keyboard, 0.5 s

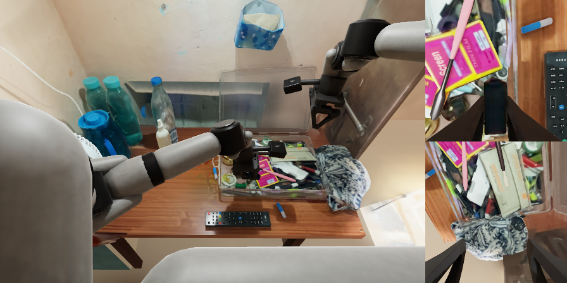R 292 377 462, 0 100 0, 26 0 97, 62. L 120 524 373, 36 93 -3, -6 -1 -100, 21. Base. Camera 619, 0 72 70, 100 0 0

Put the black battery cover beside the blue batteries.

L> d76 f3 s99 i1 e34 x21
